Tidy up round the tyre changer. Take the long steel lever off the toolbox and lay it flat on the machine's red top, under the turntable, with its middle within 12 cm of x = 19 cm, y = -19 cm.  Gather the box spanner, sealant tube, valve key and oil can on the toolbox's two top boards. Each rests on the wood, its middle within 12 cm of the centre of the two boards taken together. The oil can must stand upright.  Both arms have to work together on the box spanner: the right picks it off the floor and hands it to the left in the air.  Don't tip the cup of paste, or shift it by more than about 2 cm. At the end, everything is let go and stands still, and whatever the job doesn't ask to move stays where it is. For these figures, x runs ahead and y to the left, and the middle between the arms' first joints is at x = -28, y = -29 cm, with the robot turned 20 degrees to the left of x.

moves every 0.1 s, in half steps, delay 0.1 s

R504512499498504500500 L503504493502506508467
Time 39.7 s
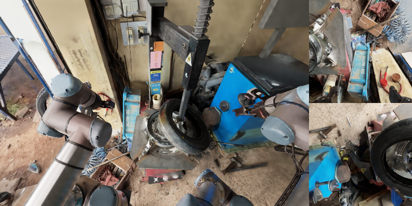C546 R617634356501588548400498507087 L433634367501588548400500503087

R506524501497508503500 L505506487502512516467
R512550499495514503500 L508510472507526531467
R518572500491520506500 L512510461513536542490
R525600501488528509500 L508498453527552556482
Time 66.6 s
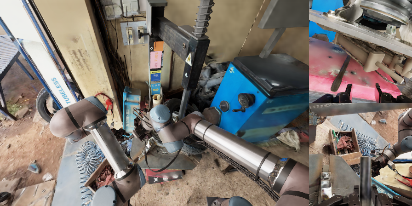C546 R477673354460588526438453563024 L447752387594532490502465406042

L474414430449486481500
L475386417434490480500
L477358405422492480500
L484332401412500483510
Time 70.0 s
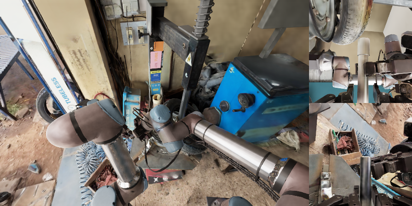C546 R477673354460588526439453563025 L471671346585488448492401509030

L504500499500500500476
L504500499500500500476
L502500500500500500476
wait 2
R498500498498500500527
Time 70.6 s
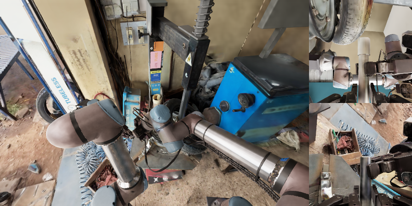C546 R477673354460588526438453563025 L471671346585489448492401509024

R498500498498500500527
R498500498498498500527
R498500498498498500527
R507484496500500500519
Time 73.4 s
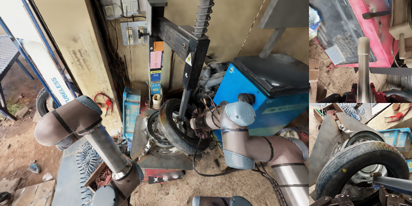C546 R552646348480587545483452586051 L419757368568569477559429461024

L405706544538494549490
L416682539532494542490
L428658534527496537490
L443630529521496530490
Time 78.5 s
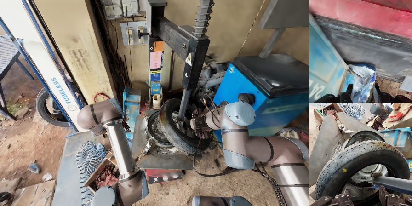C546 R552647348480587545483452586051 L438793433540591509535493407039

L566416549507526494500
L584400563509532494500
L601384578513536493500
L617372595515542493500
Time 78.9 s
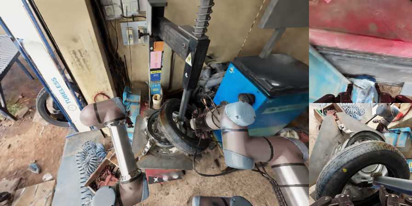C546 R552647348480587545483452586051 L447783440544590506524495403039

L631364608518544490500
L633368612519544492500
L632374614521544491500
L612396598517536492500
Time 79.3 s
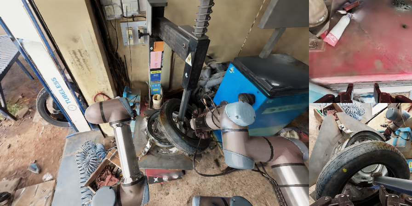C546 R552647348480587545483452586051 L462768452548588504506501400039

L592416582515530495500
L563446554509520496500
L540468532505512497500
L520482518504506499500
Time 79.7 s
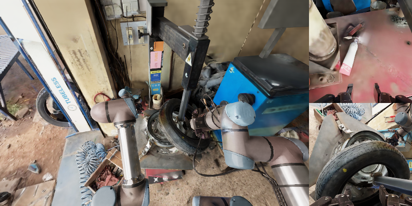C546 R552647348480587545483452586051 L473757462551586503493508401039

L510492508
L505496505
hold
hold
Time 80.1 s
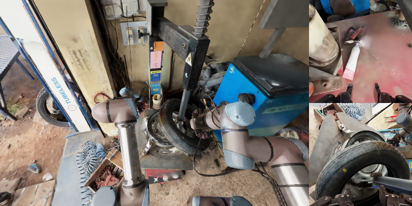C546 R552647348480587545483452586051 L475756464551586503491509401039

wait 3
L522506505
L543512511500502502500
L582528519499504504500
L614542526499506506500
L621550526499506506500
L618554525501506504500
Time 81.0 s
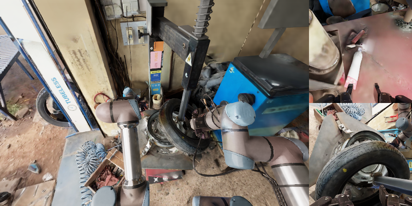C546 R552647348480587545483452586051 L484759466550587503490509401039

L603558520501506504500
L587562515
L570564511
L559564507
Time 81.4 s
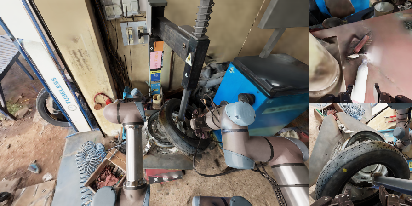C546 R552647348480587545483452586051 L497765469548588502487509401039

L540550503
L525534503
L513520501
L506510501
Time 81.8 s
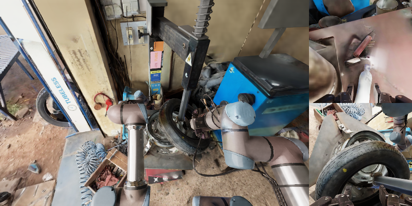C546 R552647348480587545483452586051 L502772469548588501487509401039

L502504500
hold
hold
hold
L500500498500500500461
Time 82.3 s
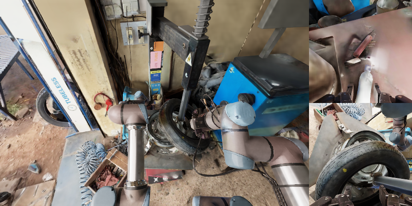C546 R552647348480587545483452586051 L503773470548588501487509401039

L500500498500500500461
L500500498500500500461
hold
L500500498500500500475
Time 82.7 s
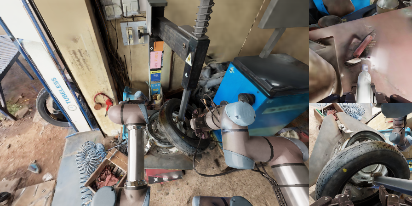C546 R552647348480587545483452586051 L503773470548588502487509401025

L500500498498500500475
L489480498498500500475
L479462497
L451442492502500498490
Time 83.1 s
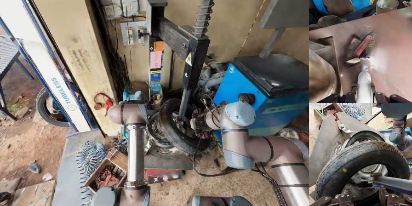C546 R552647348480587545483452586051 L503772469548588501487509401025

L426424490505502493490
L418440483506502490490
L416458480506502489490
L416480474506502489490
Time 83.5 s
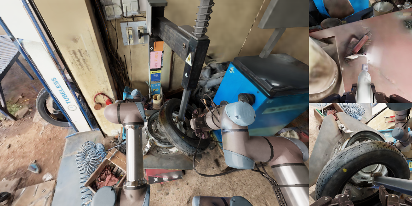C546 R552647348480587545483452586051 L497766468549587501486509401025

L415496470506500489490
L393508454504492489490
L372514438502486489490
L366514431498480492490
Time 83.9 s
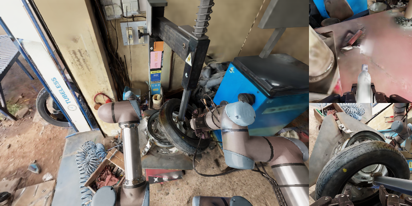C546 R552647348480587545483452586051 L485765464554584503487512402025

L369510427497478495490
L390506436497480497490
L410504446498482498490
L411512442496478501490
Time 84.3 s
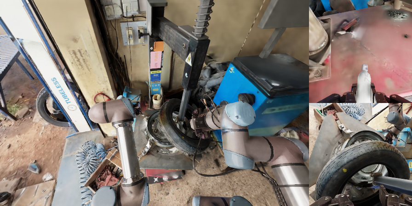C546 R552647348480587545483452586051 L469767455556583507496511401025

L406520435496474501490
L387544416495464503490
L371564400495456503490
L364586387495450503490
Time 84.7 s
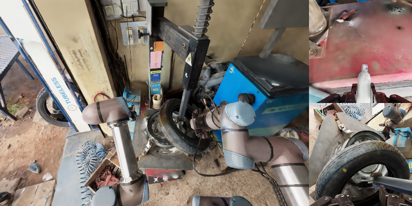C546 R552647348480587545483452586051 L458770447554583511507509401025

L362602379495444503490
L366618374495442505490
L371630371495440505490
L385628380497442505490
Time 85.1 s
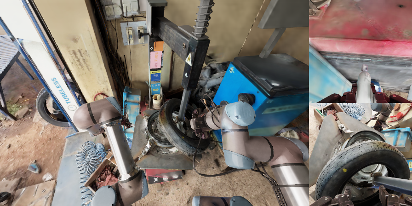C546 R552647348480587545483452586051 L443780435550584520525508404025

L395622388497446505490
L416604408498456502490
L434586425498464502490
L437584430498466502490
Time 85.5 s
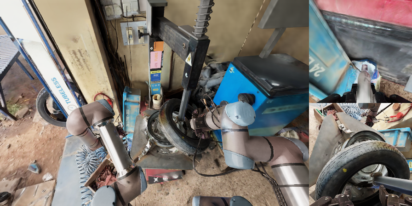C546 R552647348480587545483452586051 L429797420542586530549507413025

L437588428498464502490
L424608415499458504490
L412628401499452504490
L404646392497448505490
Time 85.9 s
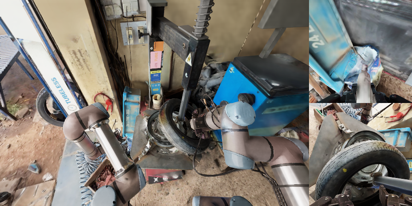C546 R552647348480587545483452586051 L422806412537586535560507420025

L401656387497446505490
L406666392497448505490
L411670397499450504490
L431666421499462504490
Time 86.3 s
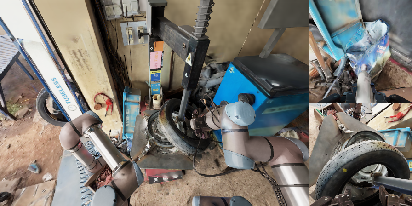C546 R552647348480587545483452586051 L409826398525587541577508437025

L451662443500472502490
L470648466500484502490
L484636481500490502490
L492612490
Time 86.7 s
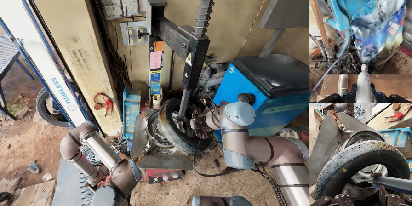C546 R552647348480587545483452586051 L402846390519588544585508447025

L495592495
L498562498
L498538500
L498520500500500500516
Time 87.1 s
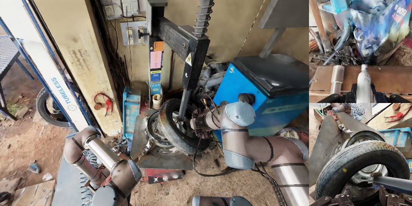C546 R552647348480587545483452586051 L402857389518588544585509449025

L498510500500500500516
L498506500500500500516
L498504500500500500516
L498502500500500500510
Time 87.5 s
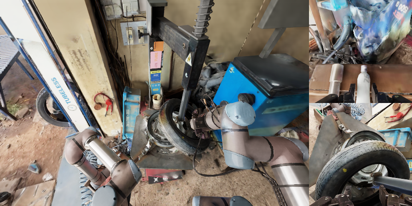C546 R552647348480587545483452586051 L402859389517588544585509449036

hold
hold
hold
hold
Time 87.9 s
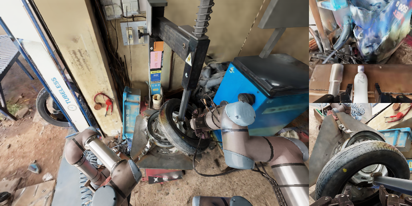C546 R552647348480587545483452586051 L402859389517588544585509449041

L498480502
L498460502
L509414514500504498500
L519376529498508498500
L540346551495516497500
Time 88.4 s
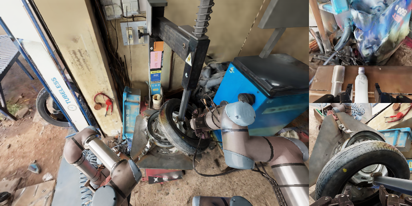C546 R552647348480587545483452586051 L402855390518588544585509448041

L559328571493522495500
L575324588491528496500
L588324601490532494500
L591338605490532494500
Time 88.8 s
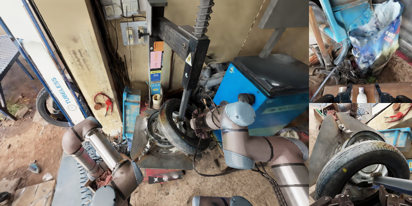C546 R552647348480587545483452586051 L408836398523589540581506441041

L593352604490532494500
L579380589491526496500
L566404574493522497500
L558414569493520497500
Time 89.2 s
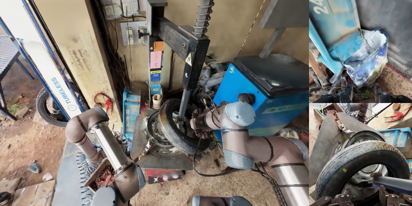C546 R552647348480587545483452586051 L418818409530590533573501431041

L558416569493520497500
L570400585493526497500
L581382599491532498500
L592362611491536498500
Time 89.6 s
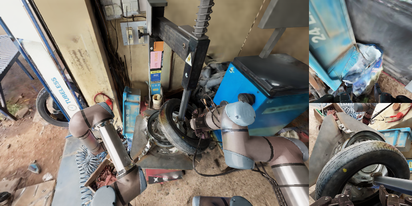C546 R552647348480587545483452586051 L425808418534590527566498425041

L600350617491540498500
L605340620493542497500
L607334620494542499500
L606328618496544499500
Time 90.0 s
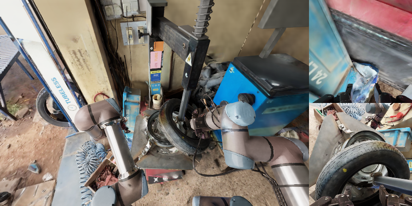C546 R552647348480587545483452586051 L435794430538590519555495417041

L606324616498544500500
L600328607498544502500
L596334600500542502500
L579360581500536502500
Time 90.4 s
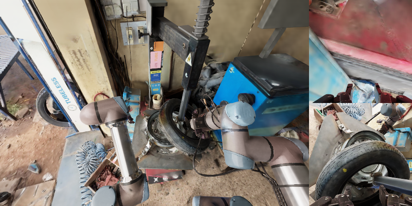C546 R552647348480587545483452586051 L449772445541591509537493407041

L566384565500530502500
L557398555502526502500
L552406552503524503500
L570392558505530503500
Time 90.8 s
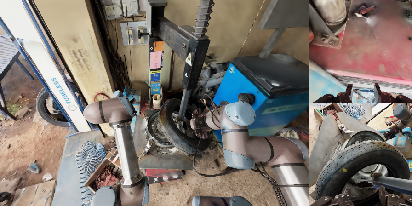C546 R552647348480587545483452586051 L457757454541591504524493403041

L590378566505538505500
L624374569508548507500
L650376567510554508500
L680404552512560510500
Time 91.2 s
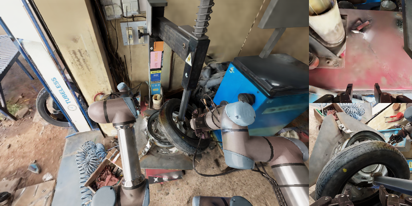C546 R552647348480587545483452586051 L467743462540592499509495401041

L698434536512562510500
L702472516512558510500
L701500500514554509500
L669518493512544508500
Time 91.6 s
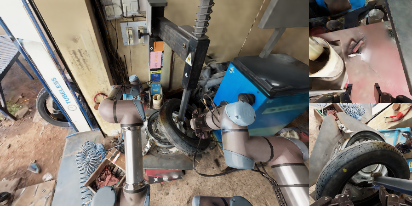C546 R552647348480587545483452586051 L489734467535593495485500401041

L639526488510534506500
L594520491507522505500
L558514493505514503500
L532508497502508502500
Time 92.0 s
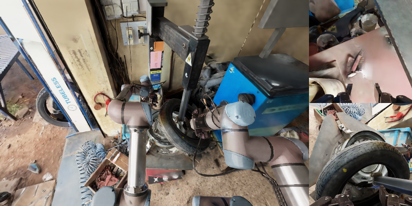C546 R552647348480587545483452586051 L507737466532595493469504405041

L516504498
L508502500
L504502499
hold
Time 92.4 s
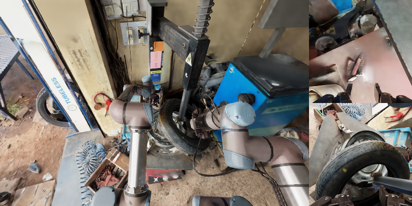C546 R552647348480587545483452586051 L509737466531595493467504406041

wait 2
L520510500500502500496
L539520500500506500500
L564550502500508498500
L583574504500510498490
L579586503500508498500
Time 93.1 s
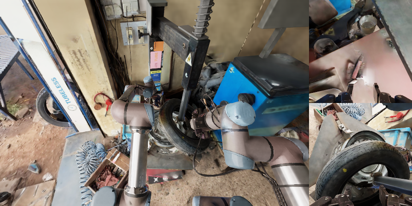C546 R552647348480587545483452586051 L512739466531595493466504406037

L568588503
L554590502
L544590503500500498505
L537596502500498498506
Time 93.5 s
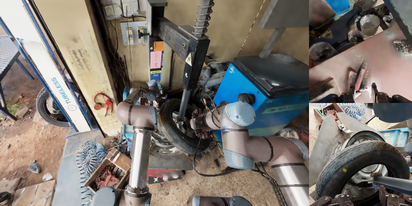C546 R552647348480587545483452586051 L521749466532595491463504407031

L533600501500498498506
L529600502500498498506
L525596501
L521588502
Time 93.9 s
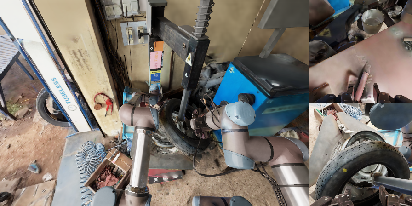C546 R552647348480587545483452586051 L526763466532594491463504407036

L516580500
L511558502
L508536500
L504520501
